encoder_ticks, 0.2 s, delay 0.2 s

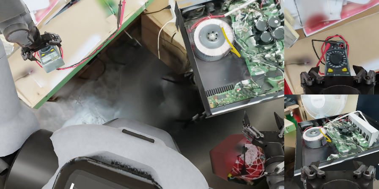R joints -117 72 71 136 23 -32 -38, 295 -326 141, 78 22 -59, 28 -96 1, 90. L joints 111 74 -3 -119 162 13 6, 280 390 66, 0 0 -100, 73 -68 0, 88. Camera 109 -8 1002, 14 5 -99, 32 -95 0
713,2864,2852,3595,2313,1683,1621,90,3308,2887,2013,697,3887,2199,2116,88

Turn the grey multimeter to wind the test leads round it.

713,2864,2852,3595,2313,1683,1621,90,3283,2895,2022,687,3876,2217,2107,90
